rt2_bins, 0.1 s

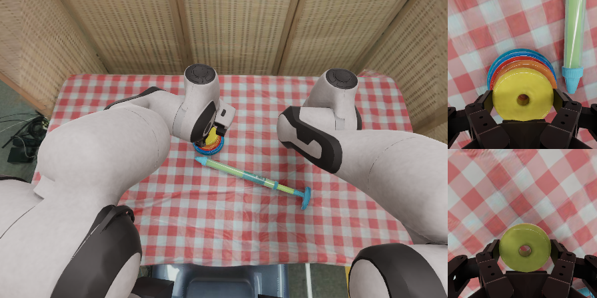R 615 -215 82, -1 -1 -100, -56 -83 1, 63. L 592 100 70, -1 1 -100, -97 24 1, 73. Camera 243 1 861, 36 4 -93, 14 -99 1

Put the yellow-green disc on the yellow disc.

0 128 128 127 128 128 128 111 128 128 128 128 128 128 78
